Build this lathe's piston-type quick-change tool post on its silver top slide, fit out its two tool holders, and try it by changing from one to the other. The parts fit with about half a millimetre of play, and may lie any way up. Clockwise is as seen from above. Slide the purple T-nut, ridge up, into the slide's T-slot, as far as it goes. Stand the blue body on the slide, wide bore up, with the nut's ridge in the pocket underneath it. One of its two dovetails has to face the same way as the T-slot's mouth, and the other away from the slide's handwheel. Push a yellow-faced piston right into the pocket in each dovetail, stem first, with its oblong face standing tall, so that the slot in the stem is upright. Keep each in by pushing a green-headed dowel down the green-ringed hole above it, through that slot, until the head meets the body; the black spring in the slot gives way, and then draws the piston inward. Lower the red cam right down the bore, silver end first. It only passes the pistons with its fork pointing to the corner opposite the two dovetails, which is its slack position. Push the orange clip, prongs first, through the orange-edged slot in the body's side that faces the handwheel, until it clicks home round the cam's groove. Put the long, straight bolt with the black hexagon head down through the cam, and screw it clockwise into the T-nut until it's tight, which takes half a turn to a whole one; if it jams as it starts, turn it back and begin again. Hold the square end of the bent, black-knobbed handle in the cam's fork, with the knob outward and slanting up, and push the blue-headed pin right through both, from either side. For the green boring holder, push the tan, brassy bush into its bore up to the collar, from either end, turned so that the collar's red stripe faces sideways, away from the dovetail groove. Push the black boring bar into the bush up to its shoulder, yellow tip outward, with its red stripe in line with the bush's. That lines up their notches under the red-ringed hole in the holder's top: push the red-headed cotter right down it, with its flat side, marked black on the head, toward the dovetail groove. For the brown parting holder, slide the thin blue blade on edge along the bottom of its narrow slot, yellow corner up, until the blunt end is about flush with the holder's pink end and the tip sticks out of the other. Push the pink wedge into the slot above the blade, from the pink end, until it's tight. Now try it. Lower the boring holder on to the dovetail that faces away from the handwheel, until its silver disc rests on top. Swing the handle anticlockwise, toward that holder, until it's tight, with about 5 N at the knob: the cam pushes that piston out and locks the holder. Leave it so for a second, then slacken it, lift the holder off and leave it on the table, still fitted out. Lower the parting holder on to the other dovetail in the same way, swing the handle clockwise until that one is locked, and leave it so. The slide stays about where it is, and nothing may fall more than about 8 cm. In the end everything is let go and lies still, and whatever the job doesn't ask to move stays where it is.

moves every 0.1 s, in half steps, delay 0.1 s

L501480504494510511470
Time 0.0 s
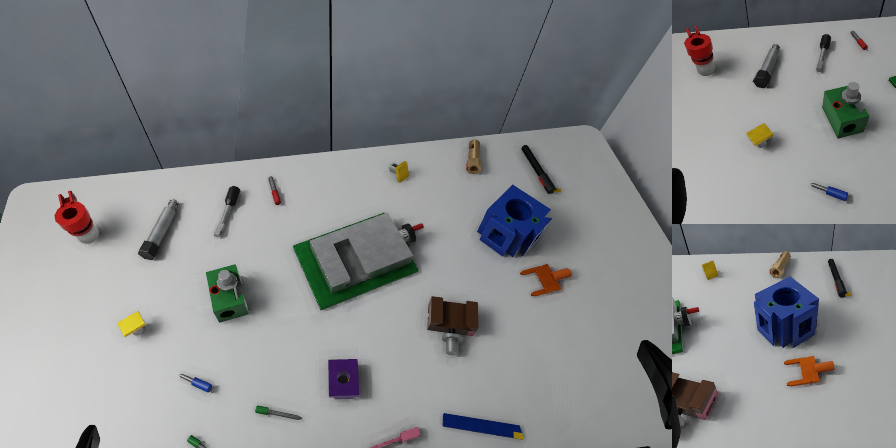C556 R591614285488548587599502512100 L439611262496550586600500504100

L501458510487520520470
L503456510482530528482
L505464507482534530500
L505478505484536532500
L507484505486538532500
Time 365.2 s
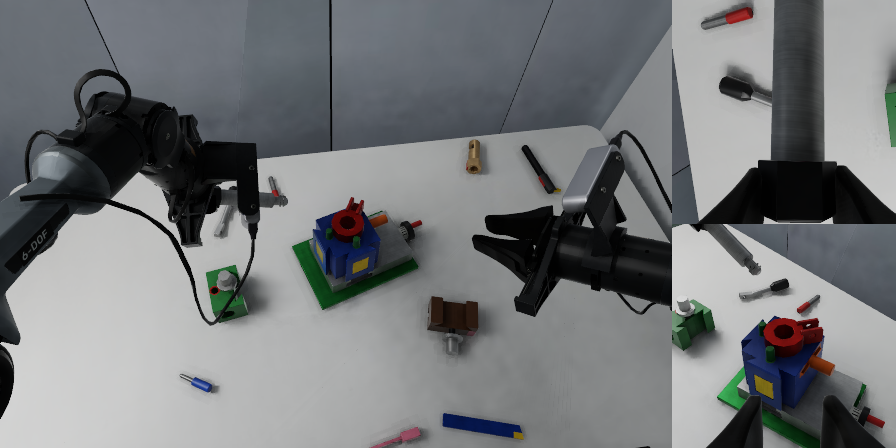C556 R545618319426543551557500582026 L459633342502593537507537407032

L531472498508540533490
L532474500508540533490
L532474502507540535490
L534474504507538535490
L536476505509538536490
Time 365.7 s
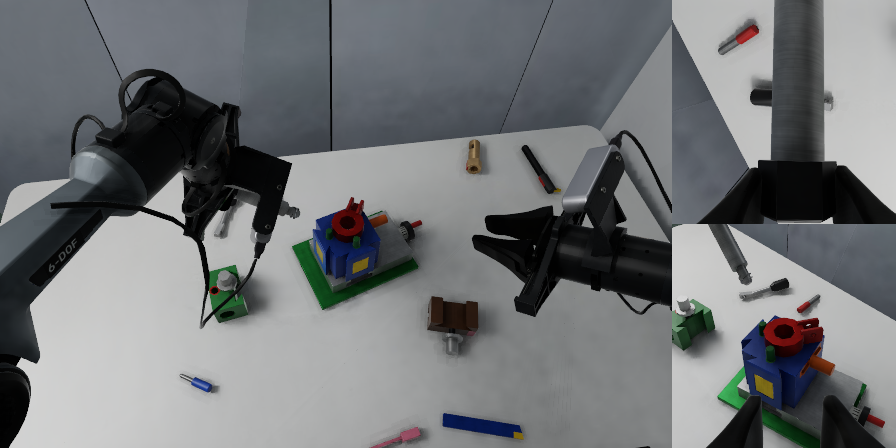C556 R545618319426543551557500582026 L465626343493590543474540412032

L535480507509538538490
L537484507509536538490
L539486509509536538490
L543488510511536538490
L545490512511536538490
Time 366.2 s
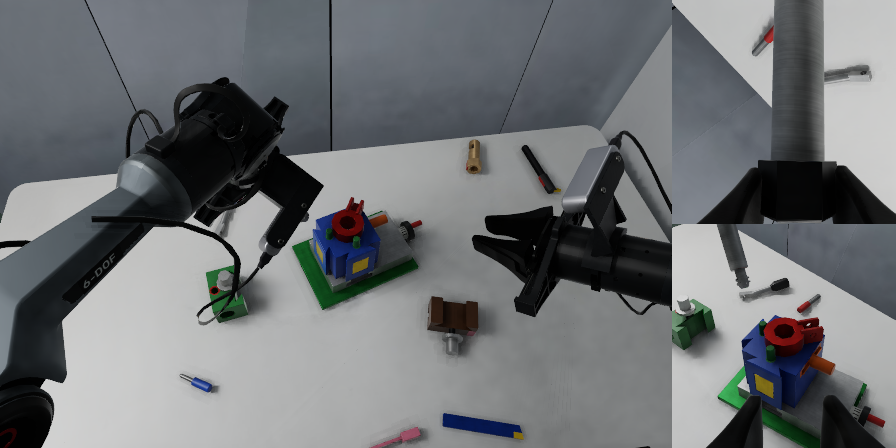C556 R545618319426543551557500582026 L473620344485584553445537425032

L549490513513536540490
L551492513515536540490
L555494511515536538490
L559494512517536539490
L565496511517536539490
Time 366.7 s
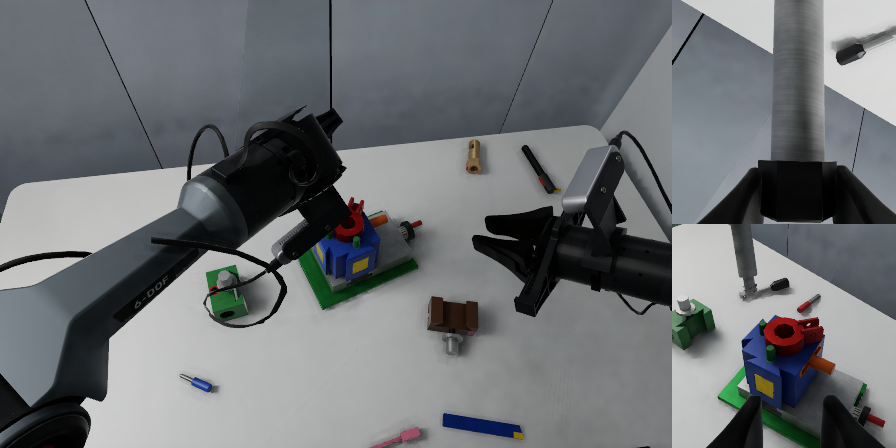C556 R545618319426543551557500582026 L483616346480574565422528444032

L571498511519536537490
L576504508519536537490
L580508507522536535490
L576514502520534533490
L567522499516530528490
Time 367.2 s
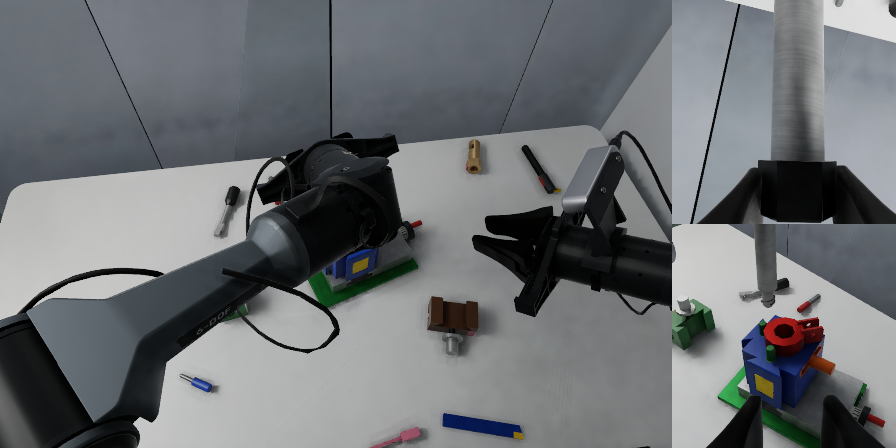C556 R545618319426543551557500582026 L497615347481560578407513467032

L555524497515524524490
L541522497510518517490
L526526499506512513490
L514530500503508508490
L508534501501504506490
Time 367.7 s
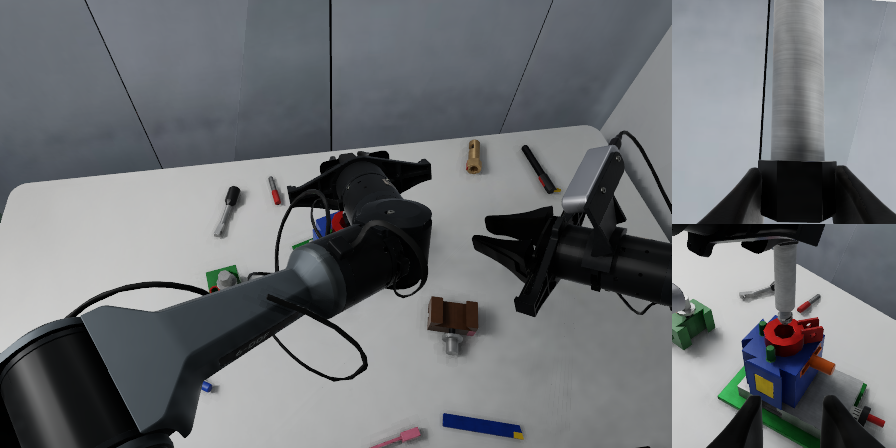C556 R545618319426543551557500582026 L506617346485551585402506479032

L506534501499504506490
L506530501499504506490
L506530499499504506490
L506532501499504504490
L506532499499504504490
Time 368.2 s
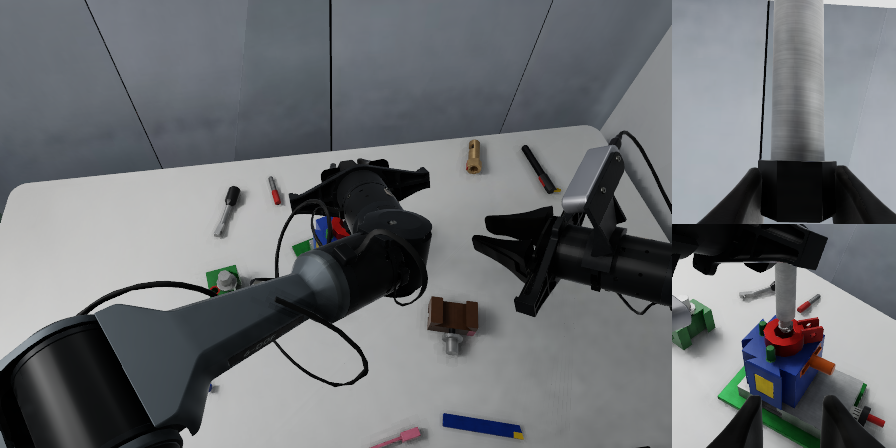C556 R545618319426543551557500582026 L506621346485551585402505479032

L506526499499504506490
L504520501499504506490
L504516501499504506490
L504514499499504506490
L504514499499504506490
L504514499499504506490
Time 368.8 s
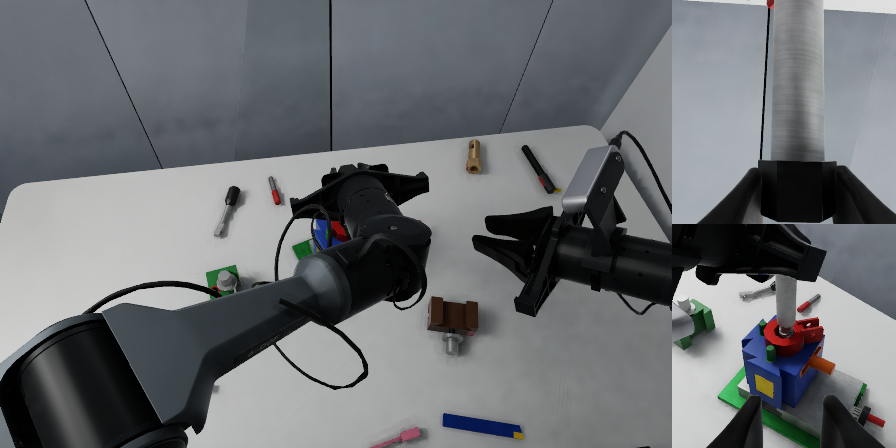C556 R545618319426543551557500582026 L506622346485551585402505479032

L504512499
L504508499
L502504500
hold
hold
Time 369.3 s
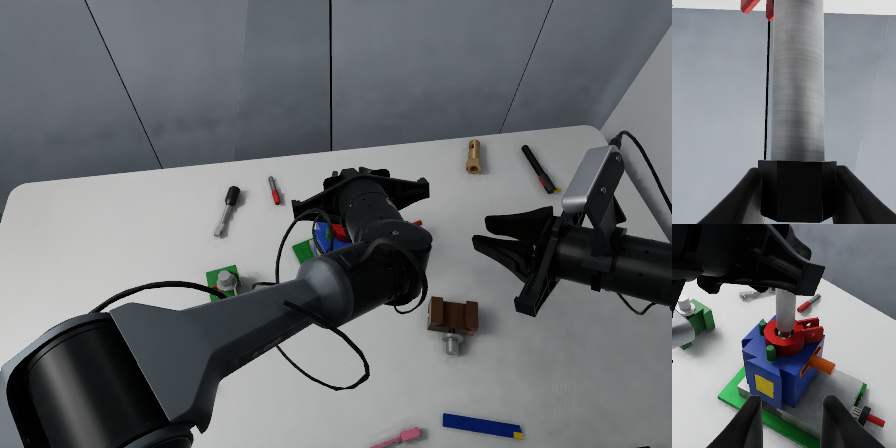C556 R545618319426543551557500582026 L507624346485551585402503481032

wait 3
L498502500
L496502499
L496502499
hold
L496498501
L498496502
L498496502
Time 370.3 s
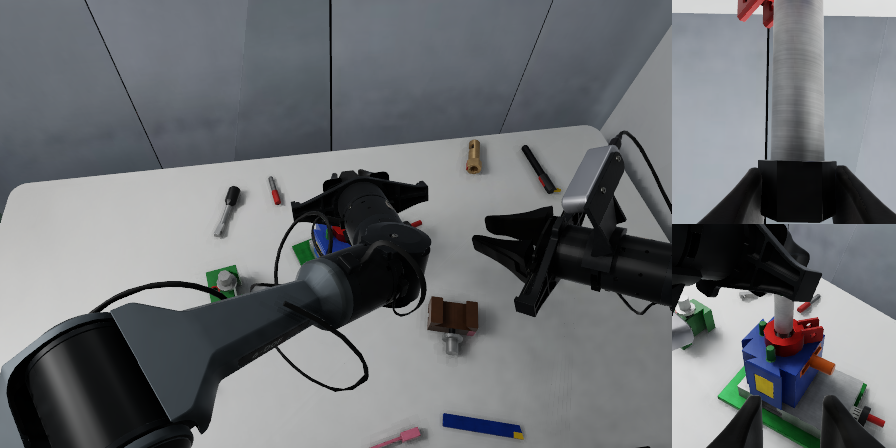C556 R545618319426543551557500582026 L507625346485551585402502482032

L498496502
L498496502
L498496502
L498496502
L498496502
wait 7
L500502500
L502506500
L500508500
L500510500
L500512500
L500514500
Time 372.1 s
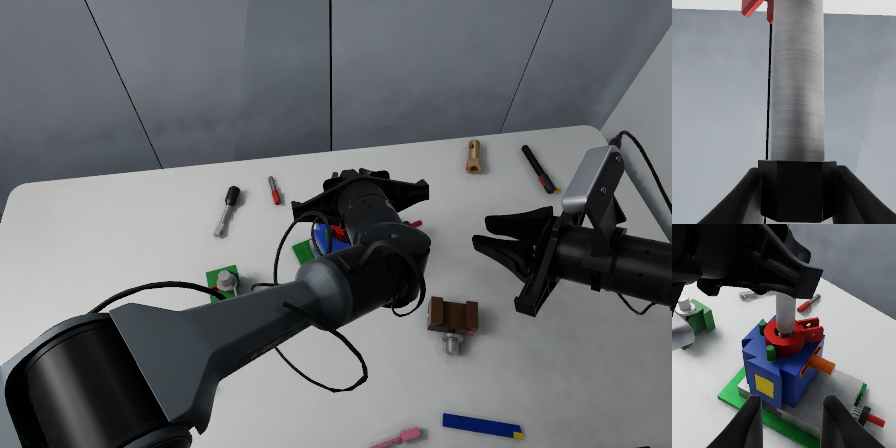C556 R545618319426543551557500582026 L507625346486550585402504482032

L498516500
L498520500
L498518500
L498518500
L498516500
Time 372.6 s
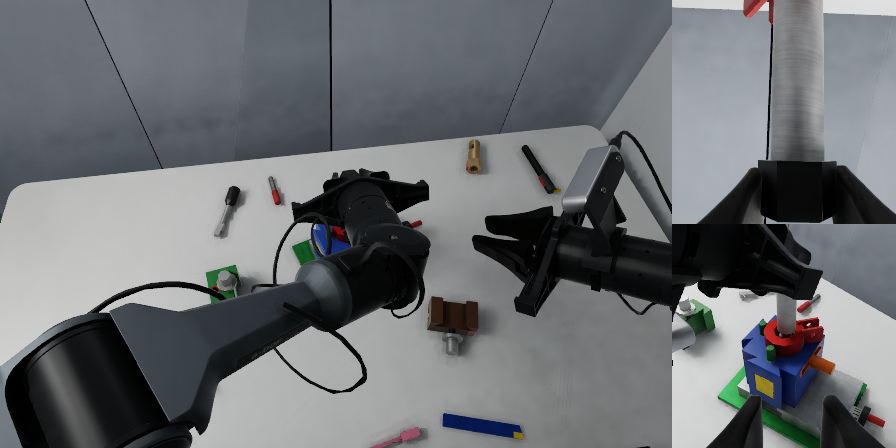C556 R545618319426543551557500582026 L507625346486550586402504482032

L498516500
L498516500
L498516500
L498514500
L498508500
L500504500
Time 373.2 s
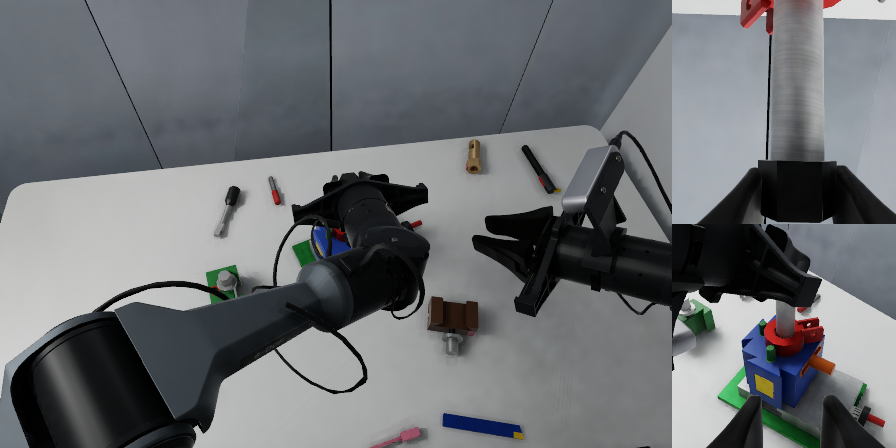C556 R545618319426543551557500582026 L507626346486550585402503482032

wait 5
L500508500
L498512500
L500522500
L500530500
L500530498
L498536498
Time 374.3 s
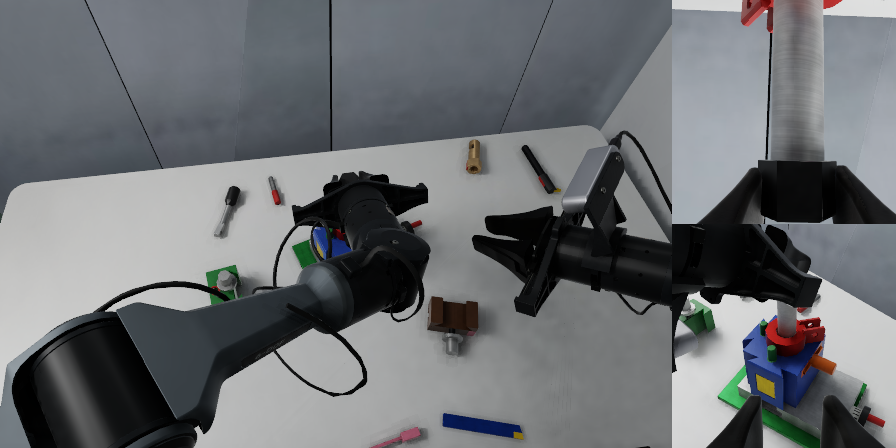C556 R545618319426543551557500582026 L507626346486549586402504482032

L498542500
L498548500
L498552500
L498558500494500501490
L500562500492500501490
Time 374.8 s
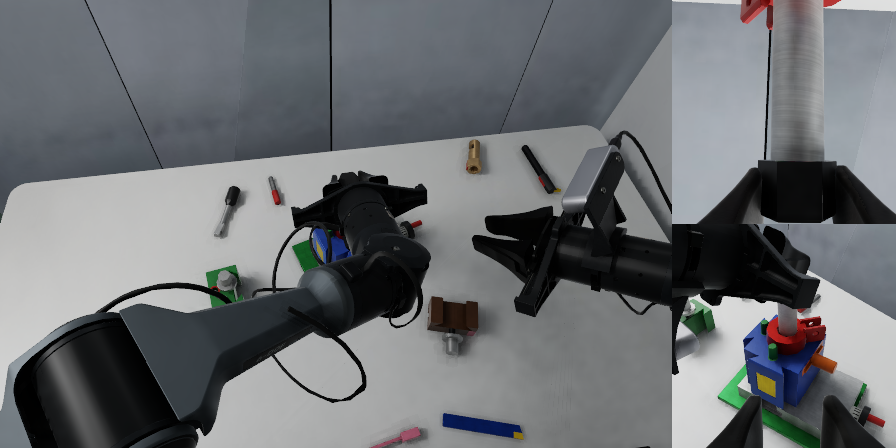C556 R545618319426543551557500582026 L506626347485547587402505481032

L500564498490500501490
L501564496488500500490
L501564496488500500490
L501564494488502500490
L501564494488502500490
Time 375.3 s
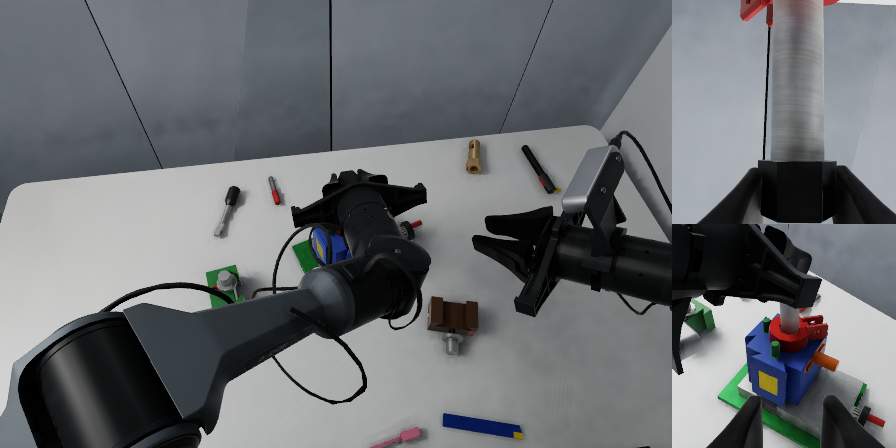C556 R545618319426543551557500582026 L506626347485545588402505481032

L501564494486502500490
L501564494486502500490
L501564494486502500490
L501564494486502500490
L501564494486502500490
L501564494486502500490
L501564494486502500490
L501564494486502500490
L501564494486502500490
L500500500500500500490
hold
L500508500
L502510500
L502508498
L504508497494502501490
L505508495494502501490
L505506495492502501490
L505506495492500499490
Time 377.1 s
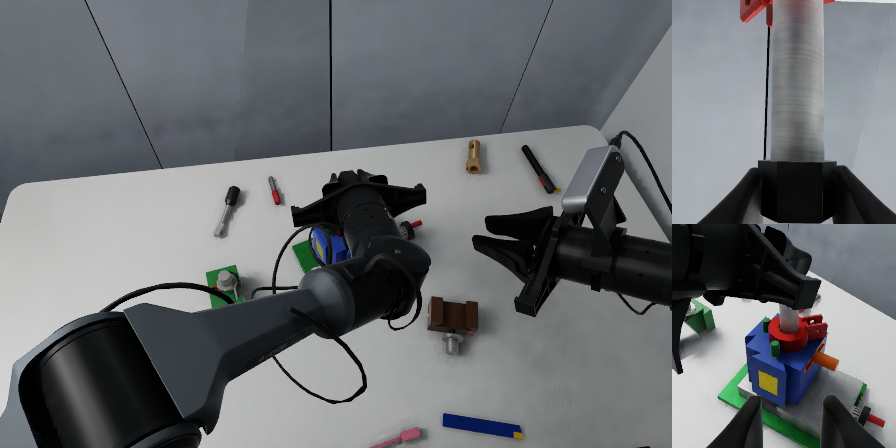C556 R545618319426543551557500582026 L506626347485545588402504481032

L505506495492500499490
L504494497494500499490
L503486496
L503486496
L500488498
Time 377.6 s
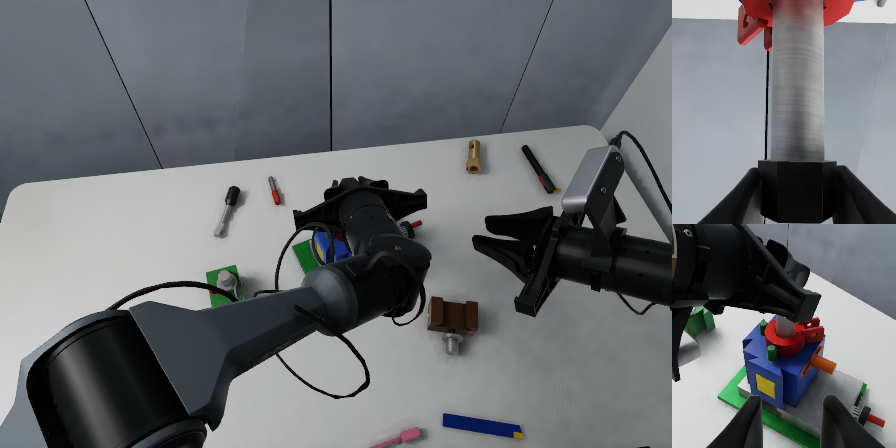C556 R545618319426543551557500582026 L507629346485549586402503481032

L498488498
L498488498
L500488498
L500488498
L498488498
L498490498
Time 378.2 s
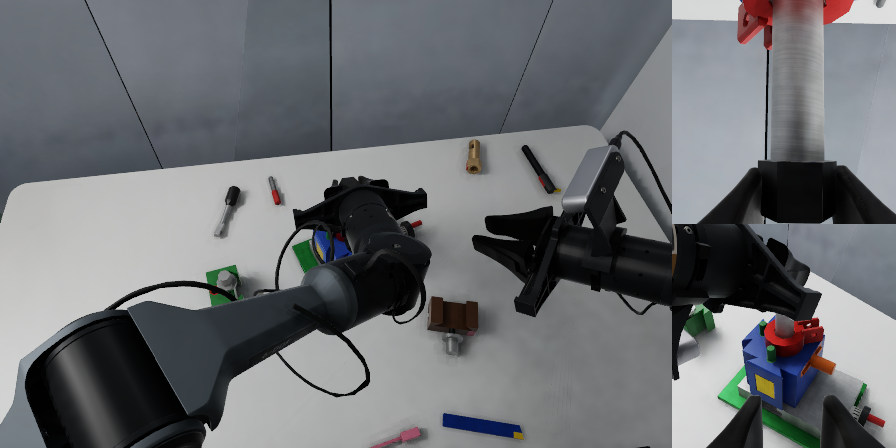C556 R545618319426543551557500582026 L507629346485550585402502481032

L500494500
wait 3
L500506500
L500510500
L502516500
L502520498
L502524498
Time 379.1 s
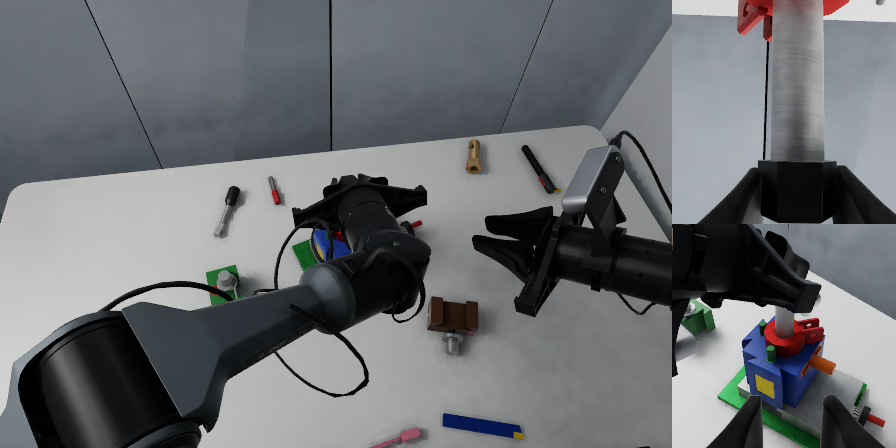C556 R545618319426543551557500582026 L506628346485550585402504480032

L502526498
L504528499
L506528499
L504524499499504504490
L504518499499504504490
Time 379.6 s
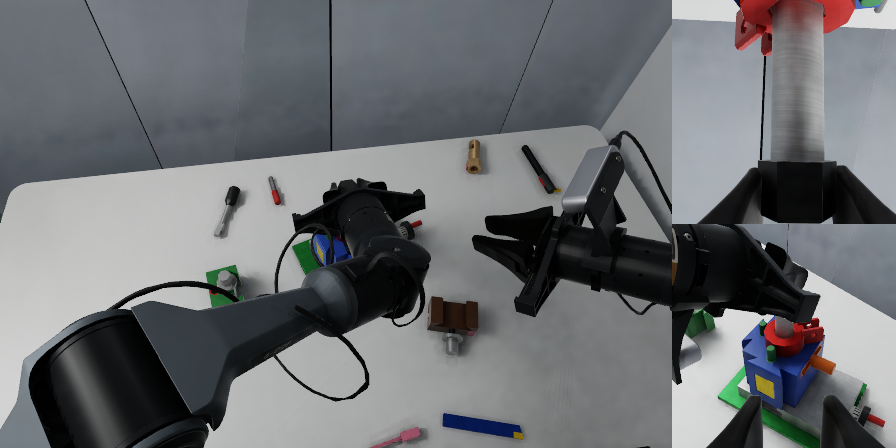C556 R545618319426543551557500582026 L506630346484550585402504479032

L504514499
L504514499
L504514499
L504514499
L504514501
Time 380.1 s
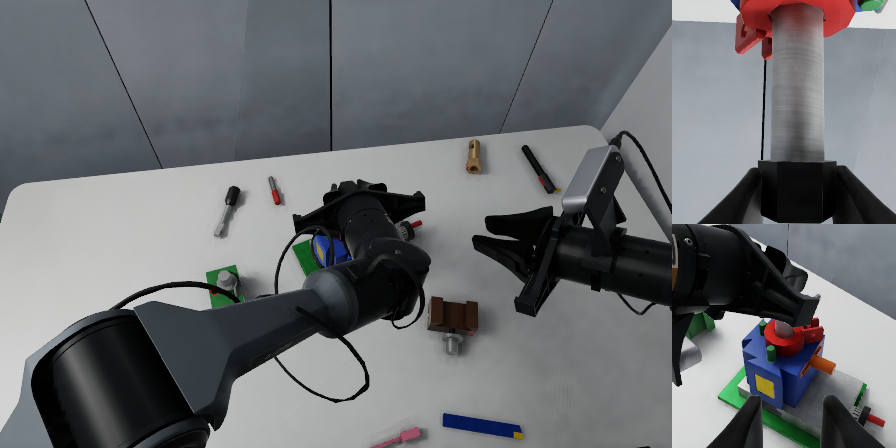C556 R545618319426543551557500582026 L506631346484549586402503480032

L502510500
L502506498
hold
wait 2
L500510500
L500518500
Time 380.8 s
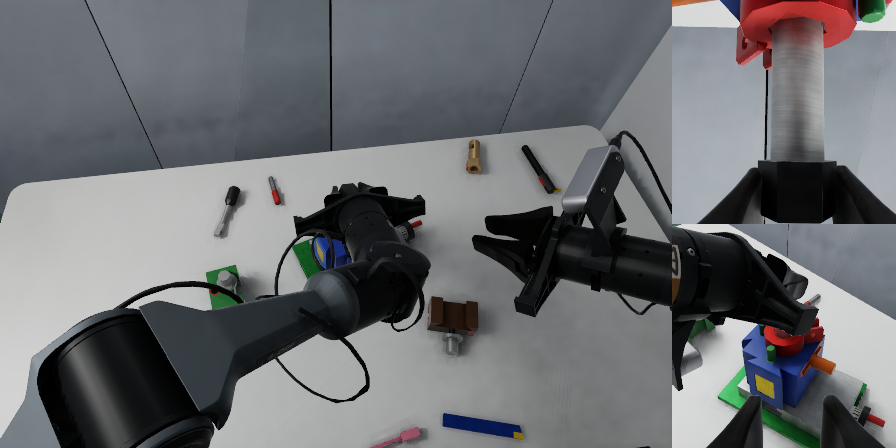C556 R545618319426543551557500582026 L507632346485549586402502481032

L500526500
L500530500
L500528500
L500528502
L500528502
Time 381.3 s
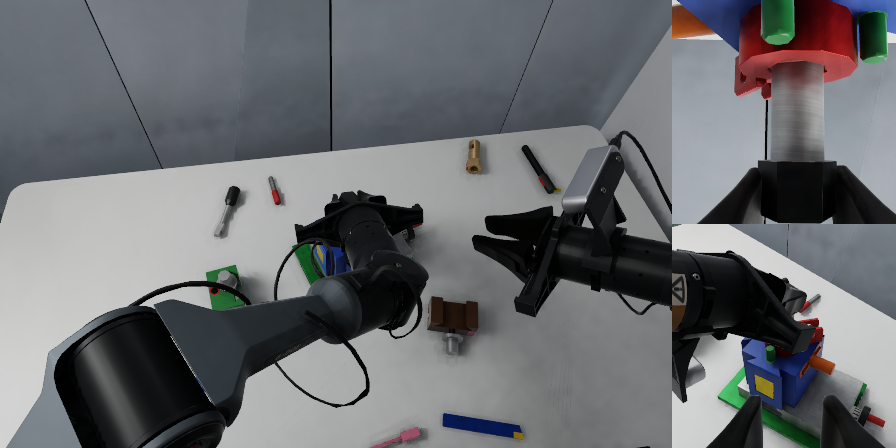C556 R545618319426543551557500582026 L507637346485549586402502481032

L500530502
L500528502
L500524502
L500520502
L500518502
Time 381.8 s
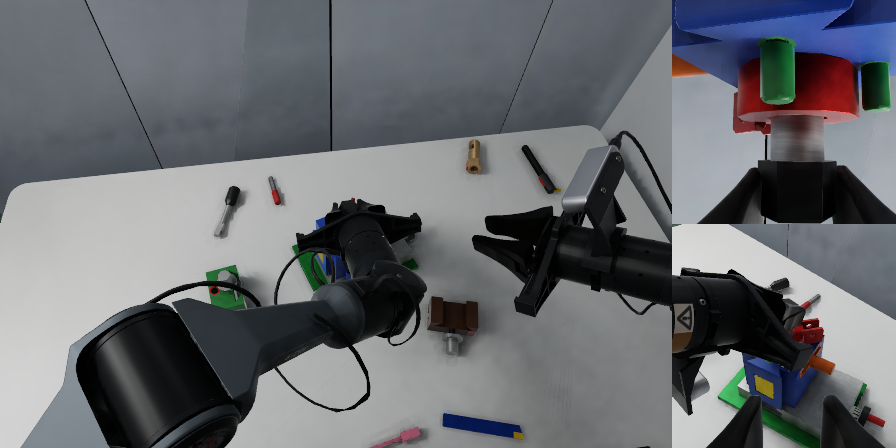C556 R545618319426543551557500582026 L507642346485549586402502481032

L498518502
L500516502
L500514502
L498512502
L500512502
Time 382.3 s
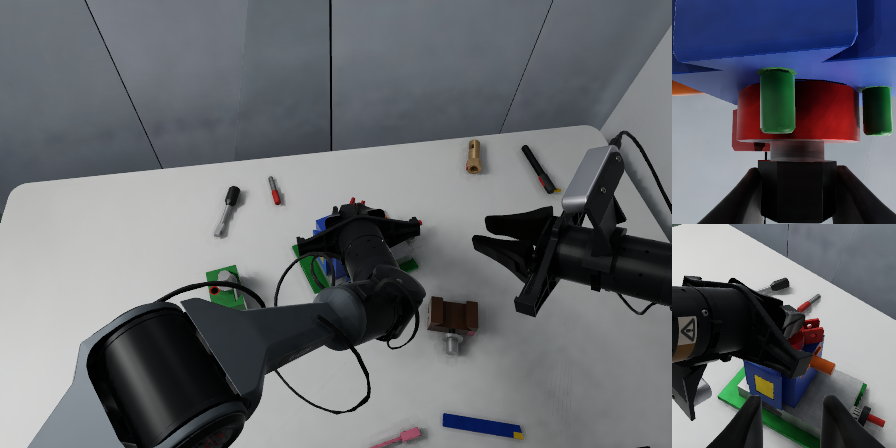C556 R545618319426543551557500582026 L507644346485549586402502481032

L500510502
L498508502
L498508502
L498508502
L500508502
L498508502
L498508502
L500506502
L500506500
L500506500
L502506500
L502506500
L502504500
L500504500
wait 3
L500506498
L502508498498502500490
L502508498498502500520
L502508498498500500520
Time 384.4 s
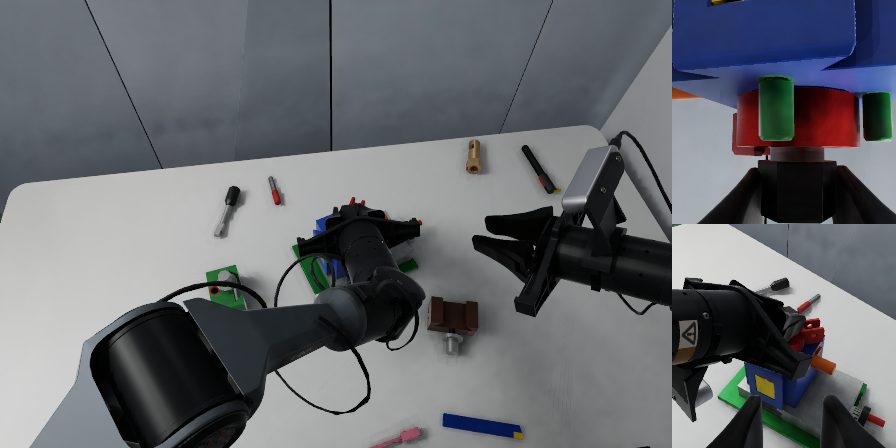C556 R545618319426543551557500582026 L507644346485549586402502482033

L502508498498500500517
L496496497
L494496497
L494496497
L494496497
L495492491
L496488485
L496486481
L497484479
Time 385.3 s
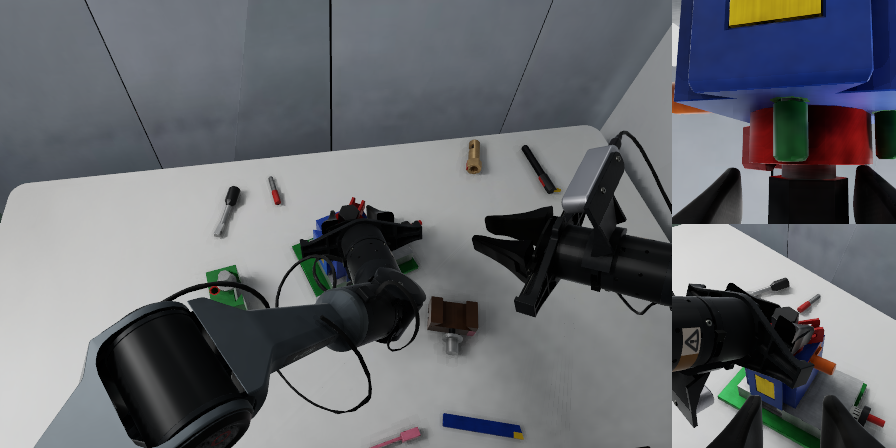C556 R545618319426543551557500582026 L508646346486550586402503483050

L499480478
L501478478
L503474478
L504472486
L503472492
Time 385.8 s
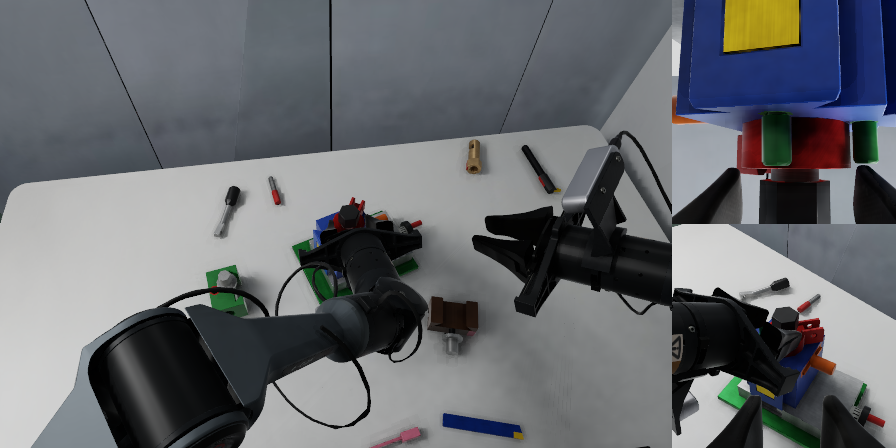C556 R545618319426543551557500582026 L508647342485552584402502482051

L500470498
L500470500506500501500
L500470500506500501500
L500468500506500501500
L500474500
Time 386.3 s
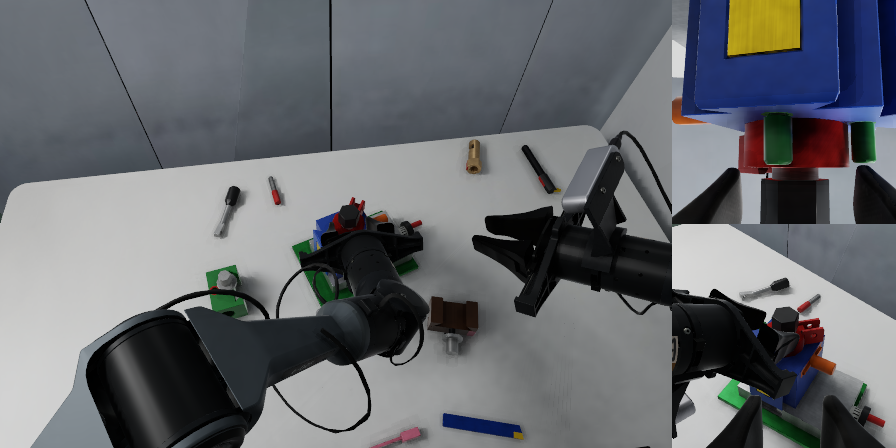C556 R545618319426543551557500582026 L508646341485552584402502481051

L500482500
L502492500
hold
hold
hold
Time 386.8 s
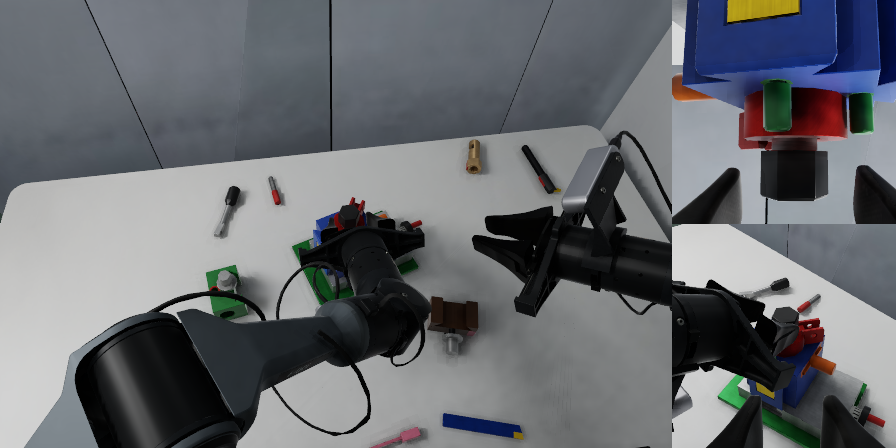C556 R545618319426543551557500582026 L508643341485550585402502482051

L495468479499492490500
L487438458499482480500
L480426453496472471500
L473432460494468467500
L472448470491468464500
L475452476491468460500
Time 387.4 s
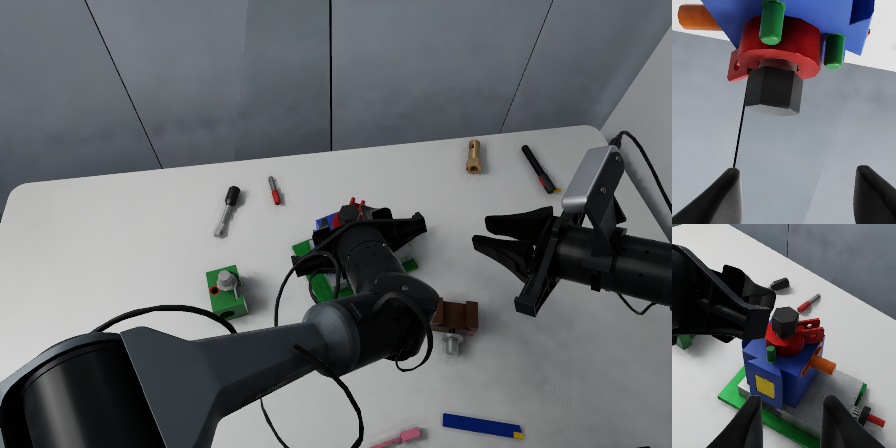C556 R545618319426543551557500582026 L505631334481554582407516468051

L478458481491468459500
L480462483491468459500
L482468485490468456500
L484472486490468456500
L487474488490468454500
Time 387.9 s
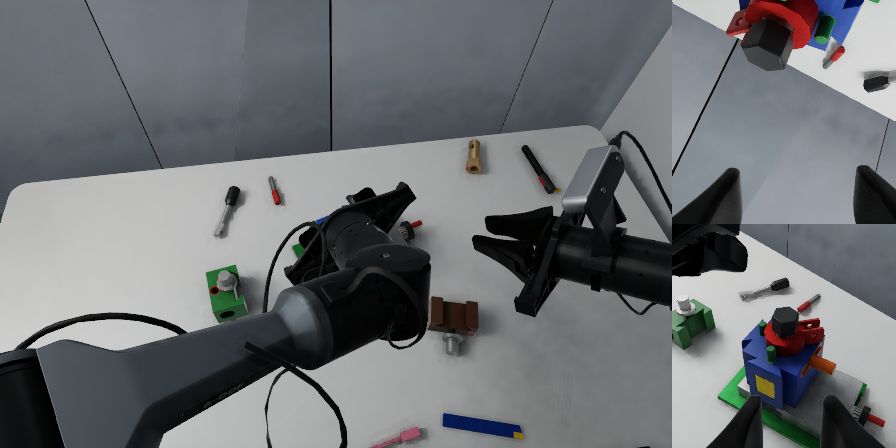C556 R545618319426543551557500582026 L501623329481564575422536449051

L491476489492468455500
L493478491492468455500
L495480491492468455500
L499482494490468454500
L503482496492468455500
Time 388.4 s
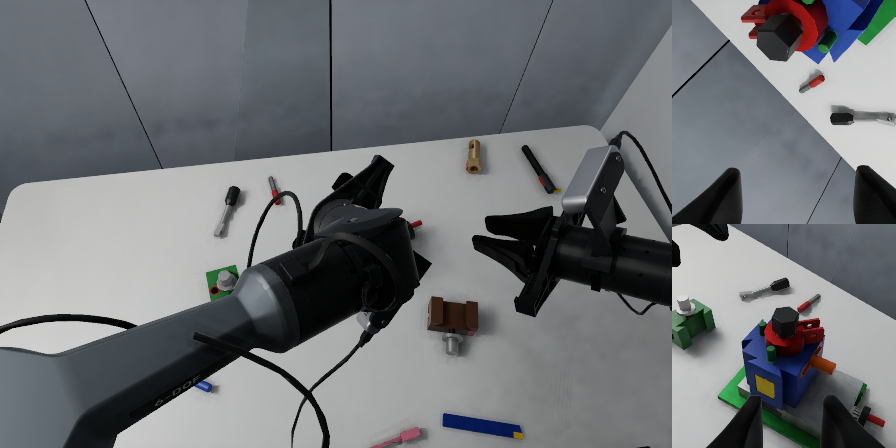C556 R545618319426543551557500582026 L500618326486573567446551433051

L504484499492468455500
L506484501492468453500
L506486503492468453500
L510486503492468453500
L513488506494468453500
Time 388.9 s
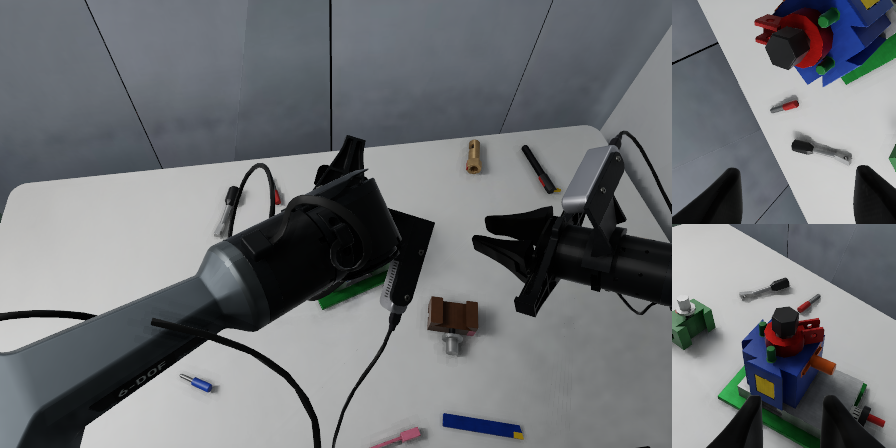C556 R545618319426543551557500582026 L500616324493580559477557421051

L517488510496468453500
L518490515496466453500
L518490517496466453500
L518494518494464453500
L517496520494464453500
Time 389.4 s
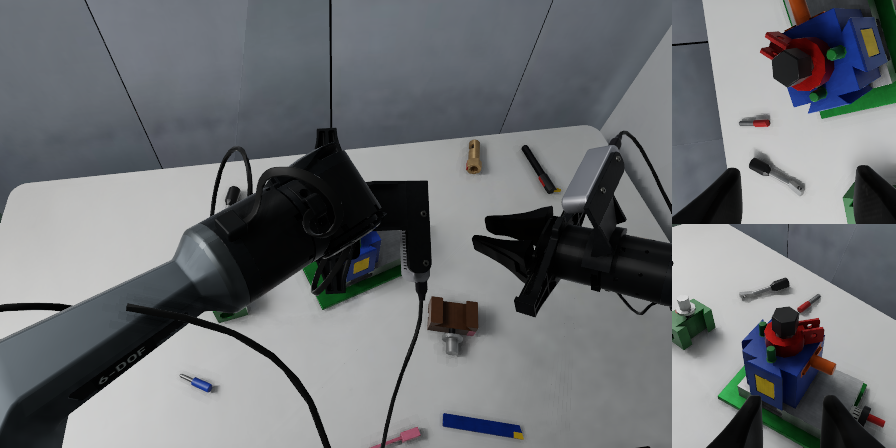C556 R545618319426543551557500582026 L501616324502584555509554417051

L519500523494464455500
L519502525496462455500
L519506527496462457500
L518512531494460457500
L516522532491460459500
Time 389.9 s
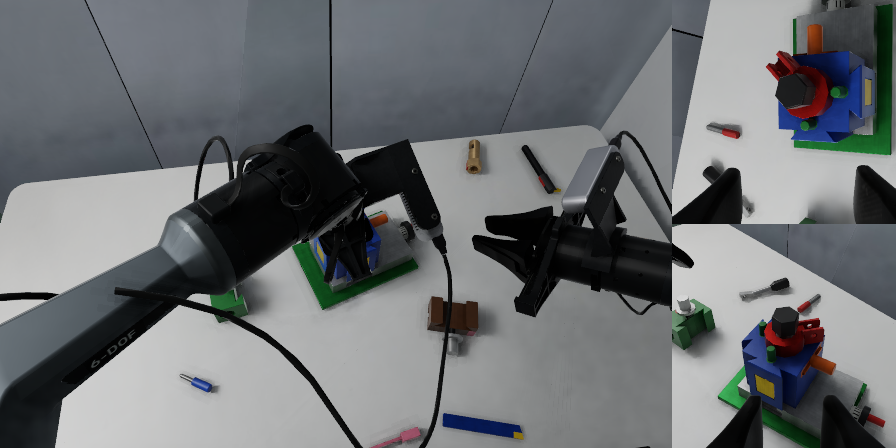C556 R545618319426543551557500582026 L503617326510585552542544421051

L516526534491460460500
L516530534493460461500
L513534536493460463500
L511540538491458462500
L509548538491458462500
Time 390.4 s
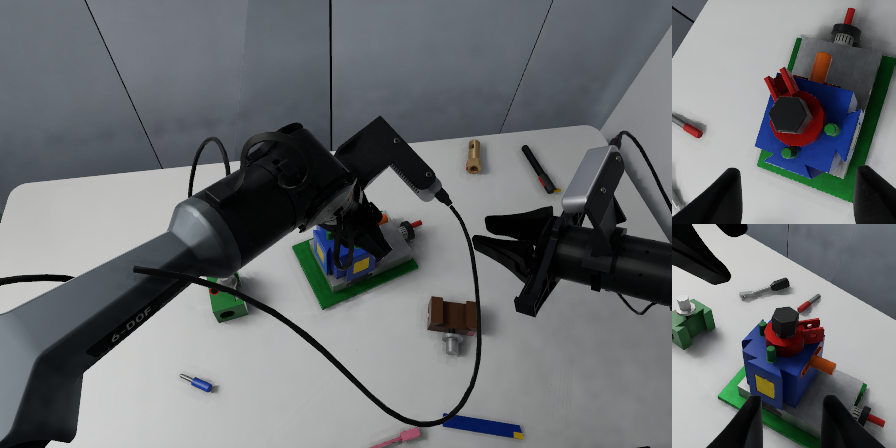C556 R545618319426543551557500582026 L505622331516585551570527434051

L507556539491456464500
L507558539490458466500
L508544533493468475500
L506540529495476479500
L506536527498482484500
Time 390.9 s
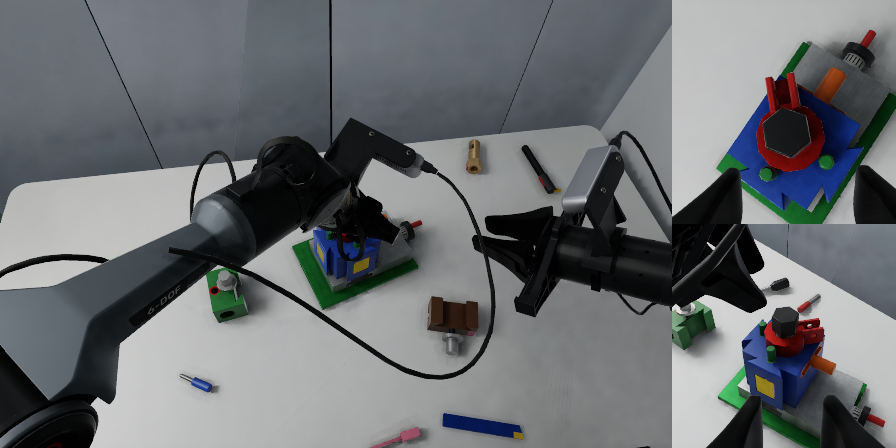C556 R545618319426543551557500582026 L506632336517585549587510452051

L506534527498484486500
L505532525500486488500
L503526523499488490500
L503522521499490490500
L503520521499490490500
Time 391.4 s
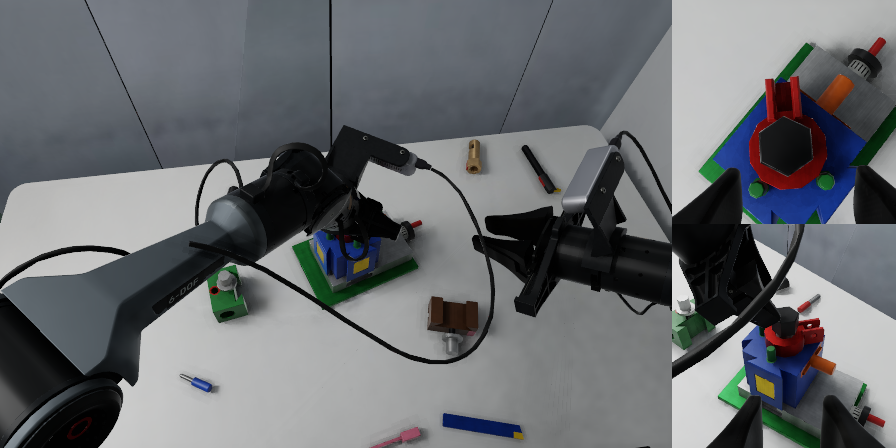C556 R545618319426543551557500582026 L507638338518585549591504459051

L503520521501490490500
L503520521501490490500
L504514519501492490500
L502510516501494492500
L500508514501494494500
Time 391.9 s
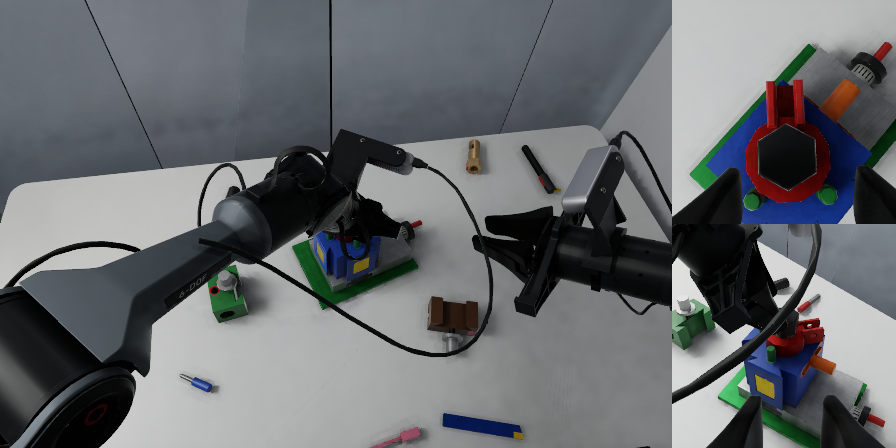C556 R545618319426543551557500582026 L507640339518585549592502462051

L500506512501496494500
L502504512503496494500
L500504512503496494500
L501502510503496496500
L499504506
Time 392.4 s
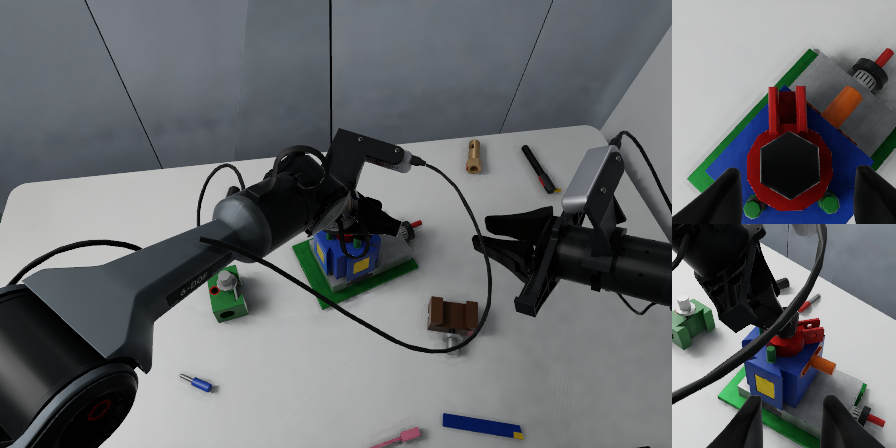C556 R545618319426543551557500582026 L507641341519585550593500463051

hold
hold
hold
hold
L499508506500500500495
L501514510500500500495
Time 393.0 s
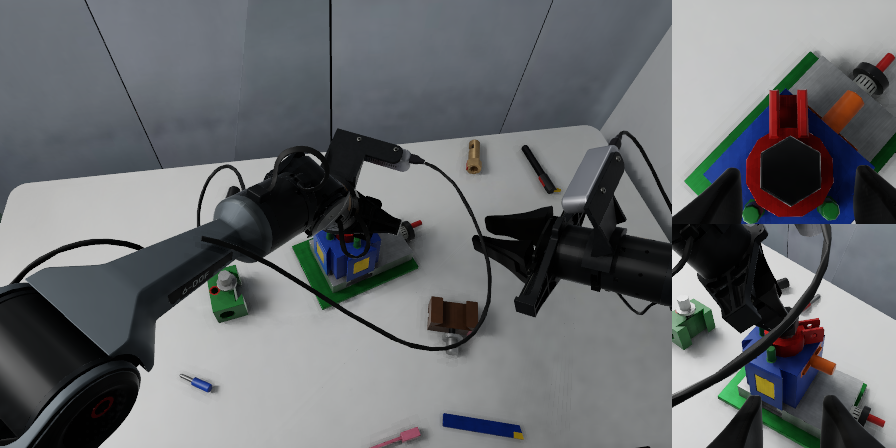C556 R545618319426543551557500582026 L507641341519585550594499465050

L500516512500500500495
L503510510
L505506511502502500495
L507504511502502500495
L507502511
